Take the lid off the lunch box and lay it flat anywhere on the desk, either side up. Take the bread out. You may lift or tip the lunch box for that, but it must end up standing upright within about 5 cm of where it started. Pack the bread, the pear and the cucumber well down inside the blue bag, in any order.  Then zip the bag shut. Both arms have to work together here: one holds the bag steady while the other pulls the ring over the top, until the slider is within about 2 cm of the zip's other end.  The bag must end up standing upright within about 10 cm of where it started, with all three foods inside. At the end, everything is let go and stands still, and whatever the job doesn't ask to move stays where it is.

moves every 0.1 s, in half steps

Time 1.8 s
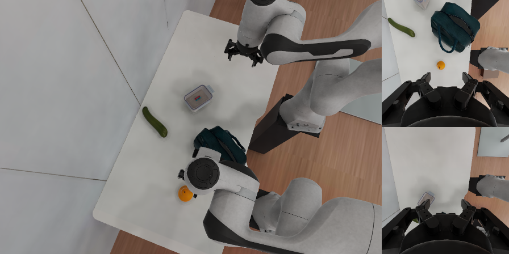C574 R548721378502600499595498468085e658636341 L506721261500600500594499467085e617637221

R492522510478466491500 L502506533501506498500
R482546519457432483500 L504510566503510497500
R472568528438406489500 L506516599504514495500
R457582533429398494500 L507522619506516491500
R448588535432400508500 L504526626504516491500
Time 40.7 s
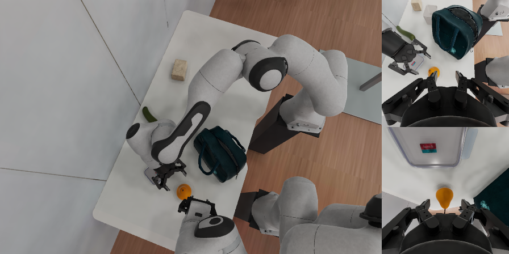C574 R484776263544575451575499566085e550679352 L507749246511588546597500476049e602631225

hold
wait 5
R508518486
R515534472
R527550459
R532560450
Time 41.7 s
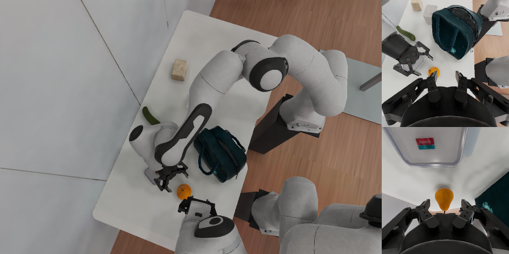C574 R487779261543576451575500566085e550679351 L507749246511588546597500476049e602631225

R531564448
R529566449
R520562454
R515556461
R505540470
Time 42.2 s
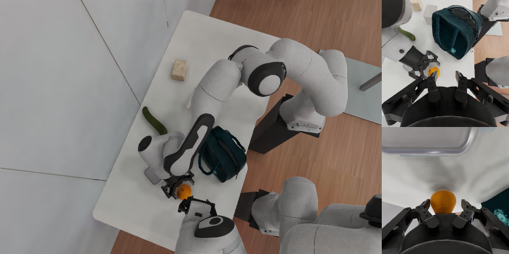C574 R493788255544576452575499567085e549681348 L507749246511588546597501476049e602631225

R500526478
R493516484
R492512488
R492512488498502499460
R492512488498502499460
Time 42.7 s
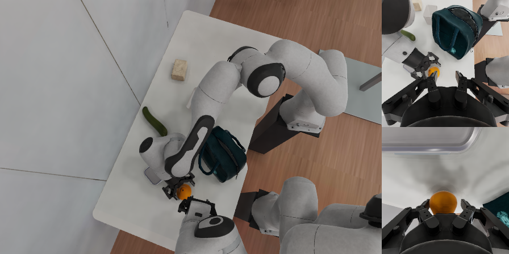C574 R493789254543576451575500566075e549682348 L507749246511588546597501476049e602631225

R492512488498502499460
R494510489498502499460
R494508489498502499460
R495508490498502499460
R495508490498502499460
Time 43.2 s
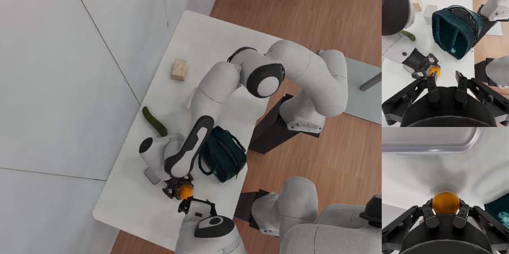C574 R493789253543576451575500566063e549683348 L507749246511588546597501476049e602631225

R497508492
R498508493
R498508493
R498508493
R498508493
R498508493
R498508493
R498508495
R498508495
R498508495
R498508495
R500508496
R496478499
R494448504
R483402526502498505490
R476358551507496509490
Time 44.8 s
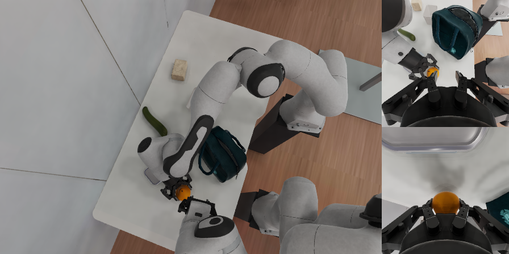C574 R490785252542576450576502565063e550681348 L507749246511588546597501476049e602631225

R477320570516490519490
R481300583526486527490
R502298582534482535490
R527308579541480538490
R566342601543480538490
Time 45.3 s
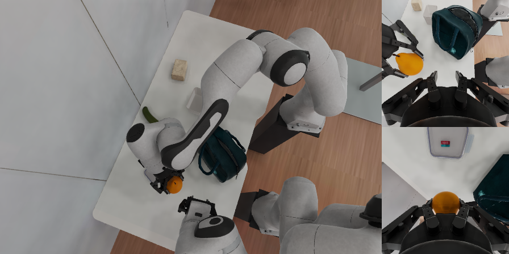C574 R483751260530586459570509571063e561661349 L507749246511588546597501476049e602631225

R596374628545480539490
R618414660546480537490
R629442686547478538490
R628464690546480535490
R626476683544482535490
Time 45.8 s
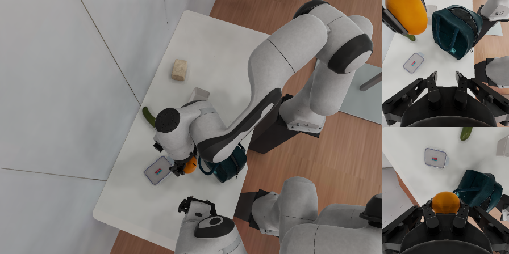C574 R496733277515596479560508579063e586639349 L507749246511588546597501476049e602631225

R620484665540486531490 L502480533495528485500
R614490654538488530490 L504462566489554472500
R606508645530492522490 L503464602488578459500
R600524640522496515490e670494444 L493480622485590451500
R575526611515500510490e619500465 L501514623492594443500
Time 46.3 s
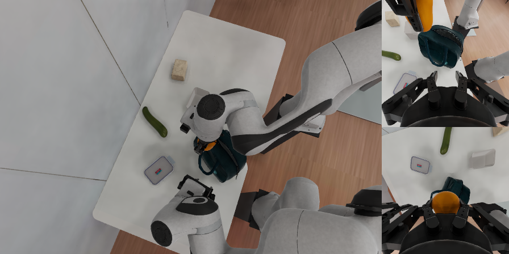C574 R514731301502600496553502585063e620630338 L511741263541583537581485444049e589630229

R552522576510500506490 L510544611496592438500
R533514543505500504490 L503550563497564454500
R523508524 L491540524496538471500
R520506521 L483518495496516488500
R520504521 L486492482496506499500
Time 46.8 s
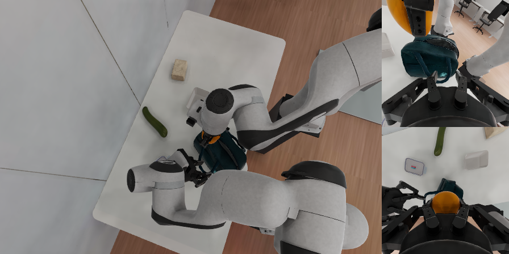C574 R517733306501600498553501585063e626630336 L513750276571568519552468421049e560632240

R518504520 L491476479496502505500
R515500517 L495474479495500507500
R512498509 L499480480495502507500
R505498504 L503490486494502504500
L507500492
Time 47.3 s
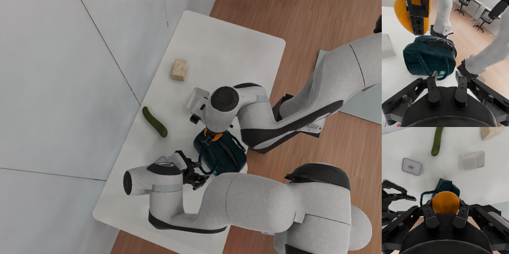C574 R519733309499600500553500585063e630630335 L511745274569570518552469420049e561632239

L509508499
R497502497 L510512502
R497502497 L507512503
R497502497 L503510503
R497502497 L497508501
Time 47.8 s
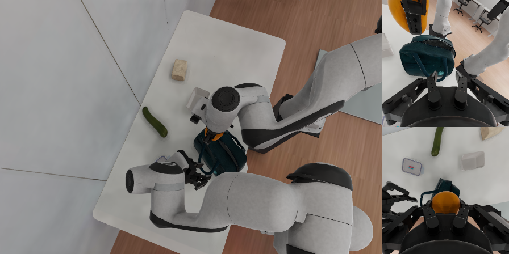C574 R520733309499600500553501585063e630630335 L513746274570570516551467421049e562632239

R497502497 L494506500
R497502497 L494504500
R497502497 L494502500
R497502497 L496502500
R497502497
R497502497
R497502497
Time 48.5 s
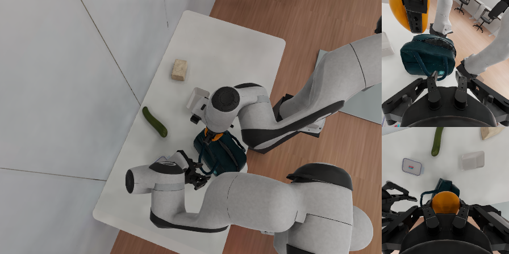C574 R520733309499600500553501585063e630630335 L512746274569570517552467421049e562632239

R496502499
R496500499
R494500498
R496498499
hold
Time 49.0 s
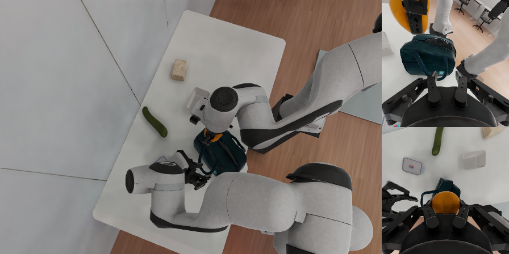C574 R519733308500600499553501585063e629630336 L512747273569570517552467421049e562632239

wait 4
L511510504
L525524508
L535536509
L546542509
L549542511
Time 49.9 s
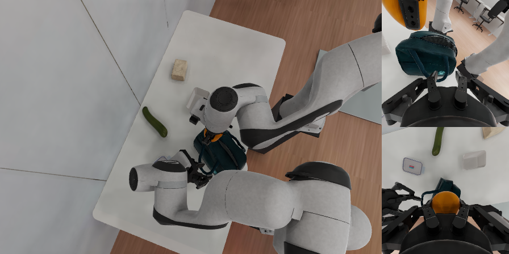C574 R519733308500600499553501585063e629630336 L515751274569571515551466421049e561632240

L549538513
L546534514
L545530516506496500500
L537520516506496500500
L528510515506496500500
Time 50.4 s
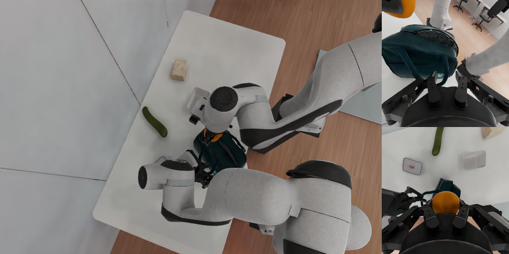C574 R519733308500600499553501585063e629630336 L520757274570571513550465421049e561632241

L520504514506496500460
L516500513508496501460
L515498512508494501460
L516498513508494501468
L515498510506496500484
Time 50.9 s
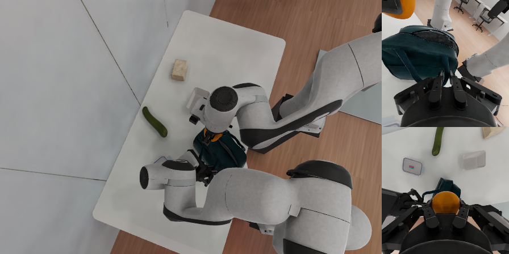C574 R519733308500600499553501585063e629630336 L521757276570570515551466421015e562632241

L511498504504498501485
L506496500501498503485
L503496499501498503485
L501496496
L499496497
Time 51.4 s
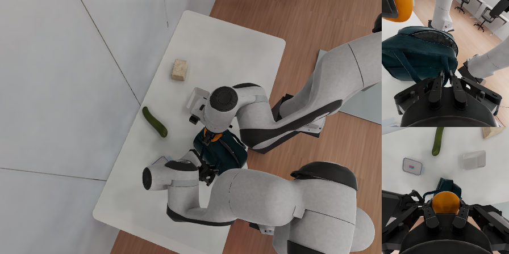C574 R519733308500600499553501585063e629630336 L522757276569571517552468421015e563631240

L499498497
hold
hold
hold
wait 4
L512498509501490498490
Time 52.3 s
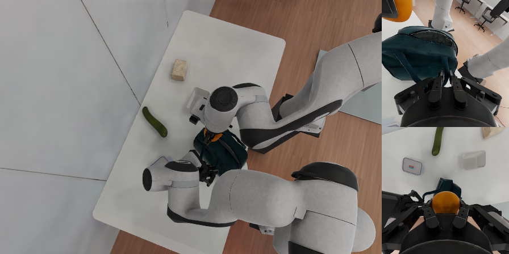C574 R519733308500600499553501585063e629630336 L522757276569571517553468421015e564631239

L522496515501478498490
L533496519498470499490
L540496520497464501490
L541496521495460502490
L543496521495458502490
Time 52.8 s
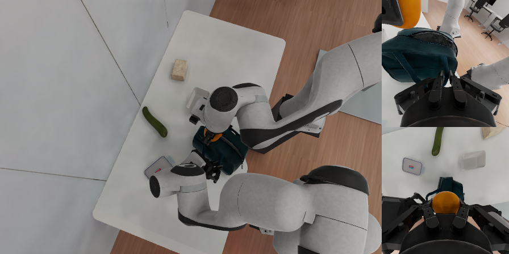C574 R519733308500600499553501585063e629630336 L527757281566569530565468431015e569630237

L543496523497458503490
L542498525497460503490
L530498516497472503490
L520498508495482502490
L509498504495490502490
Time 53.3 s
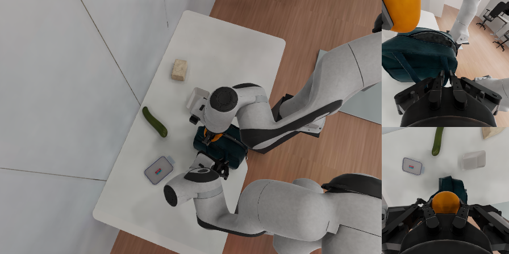C574 R519733308500600499553501585063e629630336 L533757284559569541576468444015e578629234

L503498503497494501490
hold
hold
hold
hold
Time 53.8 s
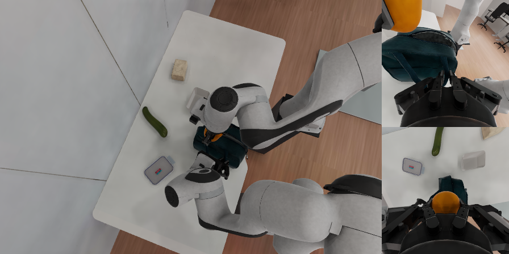C574 R519733308500600499553501585063e629630336 L533757284558570542578468446015e579629233

hold
hold
hold
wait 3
L494508489
L485516477
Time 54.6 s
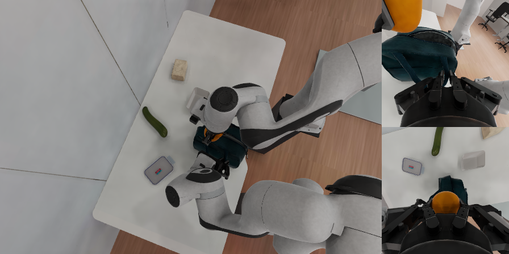C574 R519733309500600499553501585063e629630336 L533757284558570542578468446015e579629233

L476520463
L468524449
L466532439
L464538432
L464548432497506497490
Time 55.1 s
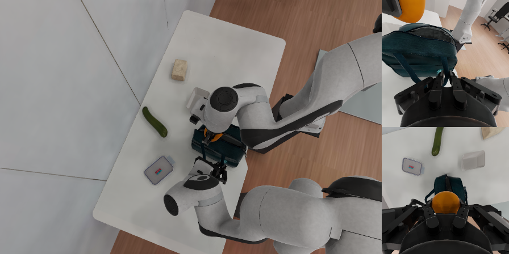C574 R519733309500600499553501585063e629630336 L530758280555570545580470448015e578629232

L464556434495508496490
L468552449495508496490
L473544459495508496490
L479536470495510496490
L482526474495510496490
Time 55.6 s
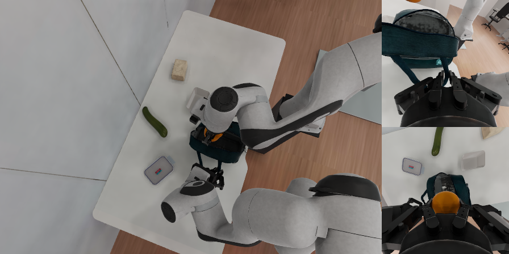C574 R519733309500600499553501585063e629630336 L527762275555571545581469449015e573629233

L484522474497510497490
L486518475497510497490
L489518479497508497490
L493514484500504496490
L499510491
